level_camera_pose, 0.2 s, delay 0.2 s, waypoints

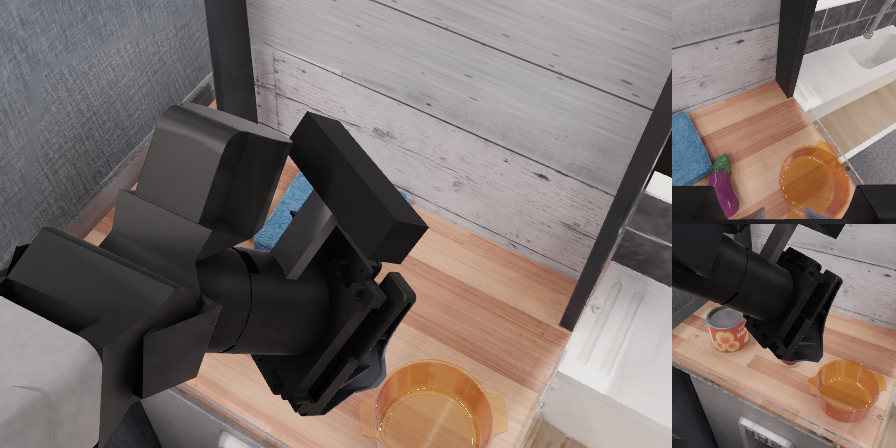R 13 508 250, 69 66 31, 49 -10 -87, 34. Camera 600, 0 81 58, 100 0 0
R503627313569566531549490413034

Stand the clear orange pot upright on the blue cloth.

R510631319568566532549491413033
